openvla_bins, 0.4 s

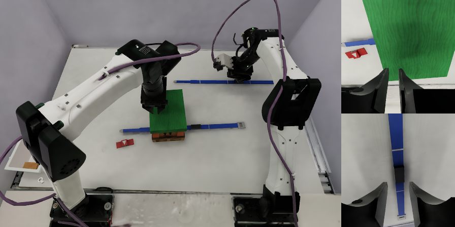R 308 -167 810, -16 30 94, 3 -95 30, 35. L -51 -16 614, 1 26 96, 100 3 -2, 14. Camera 706, -1 -45 -89

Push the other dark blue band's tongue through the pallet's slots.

127 128 127 128 127 129 100 128 128 128 128 128 128 38
